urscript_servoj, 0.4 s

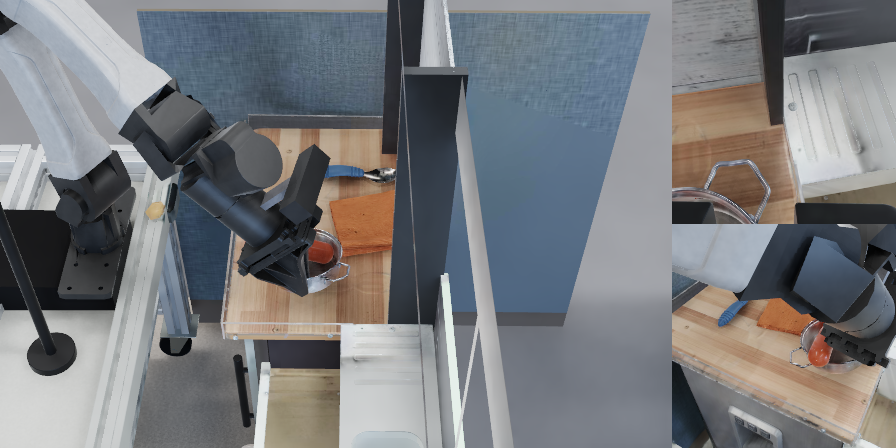R joints -32 71 36 -11 -14 -15, 277 -135 61, 70 -14 -70, -20 -98 1, 6. Camera 329 -830 881, -1 70 -72, 100 1 0
servoj([-0.5564, 1.2416, 0.6345, -0.1976, -0.2521, -0.2593])
rq_move(234)

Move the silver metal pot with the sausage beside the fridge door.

servoj([-0.6228, 1.3155, 0.5391, -0.1096, -0.3296, -0.3652])
rq_move(255)
